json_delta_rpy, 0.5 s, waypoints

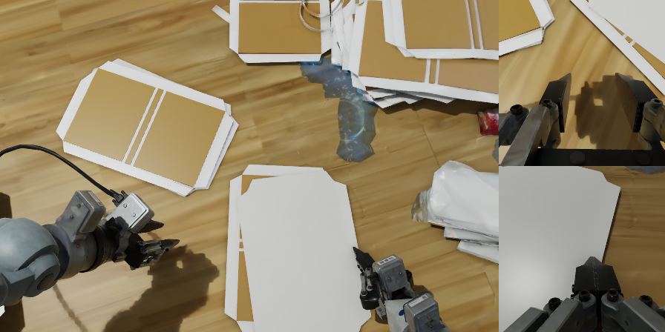R 343 -207 11, 79 21 -57, 25 -97 0, 0. L 412 99 98, 19 -58 -80, -83 -52 18, 39. Camera 123 22 1209, 32 -6 -95, -19 -98 0

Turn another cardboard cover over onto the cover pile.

{"right": {"position": {"x": -4.8, "y": -0.9, "z": -6.6}, "rotation": {"roll": -0.4, "pitch": 0.9, "yaw": 0.1}}, "left": {"position": {"x": -25.4, "y": -36.7, "z": -9.1}, "rotation": {"roll": -7.9, "pitch": 18.3, "yaw": 8.8}, "grip": 0.40}}
